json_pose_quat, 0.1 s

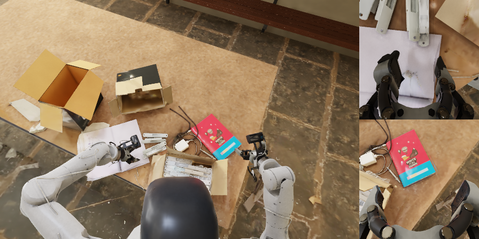R 458 -350 254, 78 20 -60, 24 -97 -1, 121. L 474 224 63, 26 -51 -82, -89 -46 1, 57. Camera 70 -4 1225, 48 -1 -88, 0 -100 2
{"right": {"position": [0.458, -0.350, 0.254], "rotation": [0.061, -0.887, -0.107, -0.445], "gripper": 0.121}, "left": {"position": [0.474, 0.224, 0.063], "rotation": [0.158, 0.815, -0.495, 0.255], "gripper": 0.057}}

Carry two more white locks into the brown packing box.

{"left": {"position": [0.478, 0.219, 0.060], "rotation": [0.159, 0.815, -0.495, 0.256], "gripper": 0.058}}
